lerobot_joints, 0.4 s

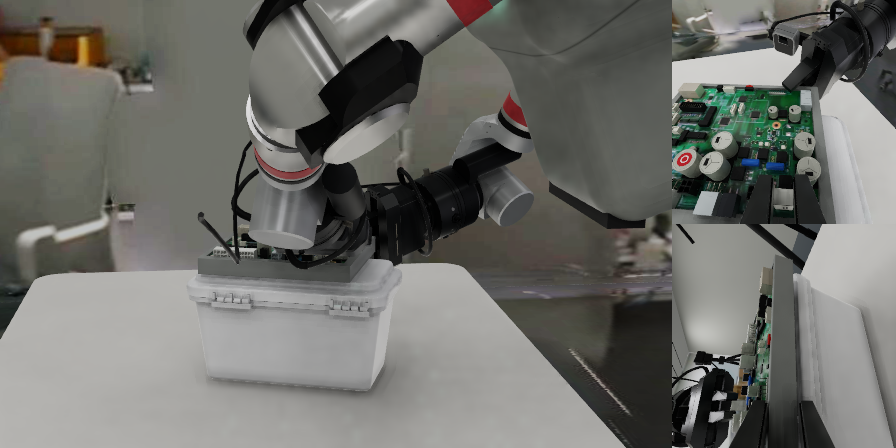R joints 24 -40 2 -57 8 -73 19, 119 -424 154, 86 44 -26, -12 -32 -94, 23. L joints -78 5 -94 -69 -41 -9 -5, 169 -289 186, -24 -91 -35, -97 25 0, 14. Camera 289 1011 492, -10 -97 -21, -99 10 0
{"right_j1.pos": 23.9, "right_j2.pos": -40.3, "right_j3.pos": 2.1, "right_j4.pos": -57.1, "right_j5.pos": 8.1, "right_j6.pos": -73.5, "right_j7.pos": 18.5, "right_grip.pos": 26, "left_j1.pos": -78.2, "left_j2.pos": 5.3, "left_j3.pos": -94.0, "left_j4.pos": -68.7, "left_j5.pos": -40.8, "left_j6.pos": -9.1, "left_j7.pos": -4.8, "left_grip.pos": 16}

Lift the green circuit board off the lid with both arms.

{"right_j1.pos": 30.9, "right_j2.pos": -41.3, "right_j3.pos": 0.3, "right_j4.pos": -68.3, "right_j5.pos": 7.2, "right_j6.pos": -69.0, "right_j7.pos": 19.0, "right_grip.pos": 0, "left_j1.pos": -84.2, "left_j2.pos": 9.2, "left_j3.pos": -97.6, "left_j4.pos": -77.9, "left_j5.pos": -38.8, "left_j6.pos": -3.4, "left_j7.pos": -9.4, "left_grip.pos": 0}
